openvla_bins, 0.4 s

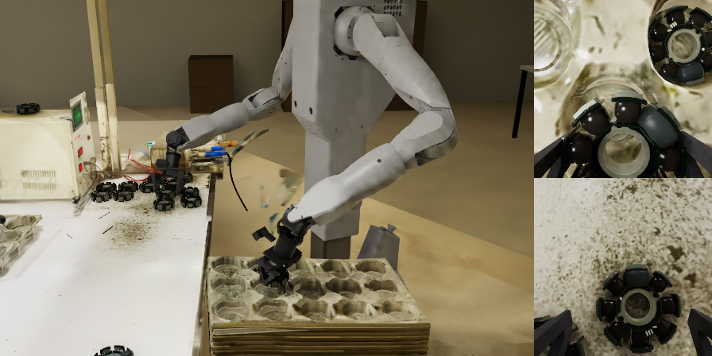R -396 52 2164, -14 96 -24, -97 -8 23, 90. L 19 279 1596, -29 78 56, 64 -28 72, 82. Base. Head 0 63. Camera 858, 0 -94 -34

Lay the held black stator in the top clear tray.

127 129 131 130 129 128 254 128 128 127 128 128 128 187 128 128 128 128 128
